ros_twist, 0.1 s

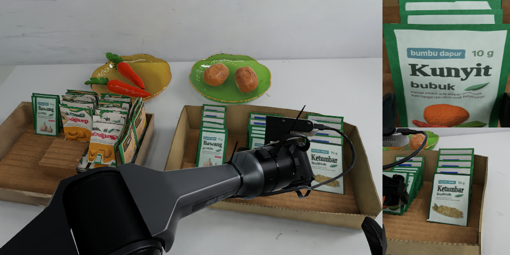R 178 -280 140, 96 7 -27, 5 -100 -8, 100. L 367 -131 38, 58 -11 -81, -19 -98 0, 75. Camera 6 22 530, 70 1 -72, -1 -100 -2

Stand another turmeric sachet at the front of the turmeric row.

right_twist: {linear: {x: 0.000, y: 0.000, z: 0.000}, angular: {x: 0.00, y: 0.00, z: 0.00}}
right_gripper: {position: 0.100}
left_twist: {linear: {x: -0.001, y: 0.004, z: 0.005}, angular: {x: 0.00, y: 0.00, z: 0.00}}
left_gripper: {position: 0.071}
